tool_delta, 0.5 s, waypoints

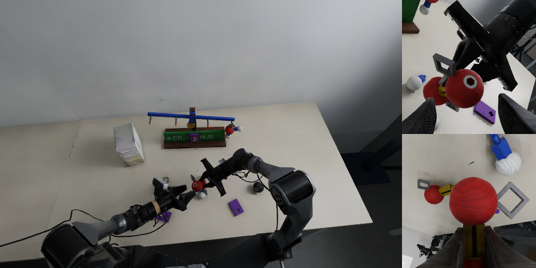R -24 866 332, -72 67 -18, 49 30 -82, 19. L -75 822 288, 78 31 54, 61 -55 -57, 59. Camera 983, -2 83 56, 100 3 0

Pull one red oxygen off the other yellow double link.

R499499500500500500481 L498499541499500499501
